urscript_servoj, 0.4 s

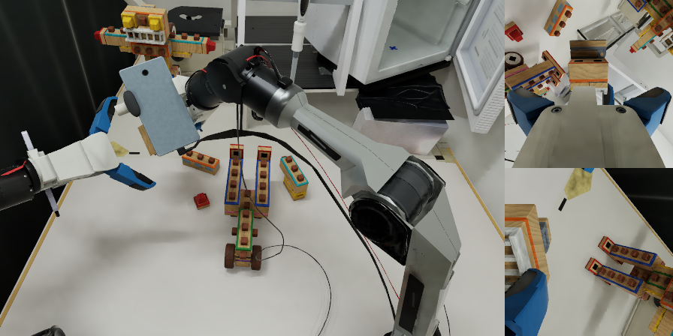R joints 44 108 -109 -1 49 59, 410 109 227, 46 48 -75, 64 40 65, 28. L joints 23 70 -37 -80 58 114, 354 168 222, 71 -63 -31, 64 40 66, 90. Camera -136 -16 705, 66 -5 -75, -3 -100 5
servoj([0.7740, 1.8841, -1.9024, -0.0258, 0.8499, 1.0354]) # right
rq_move(204) # right
servoj([0.3984, 1.2154, -0.6373, -1.4047, 1.0201, 1.9854]) # left
rq_move(94) # left

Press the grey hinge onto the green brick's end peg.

rq_move(255) # right
servoj([0.2845, 1.2839, -0.6542, -1.4827, 0.9045, 2.0179]) # left
rq_move(93) # left
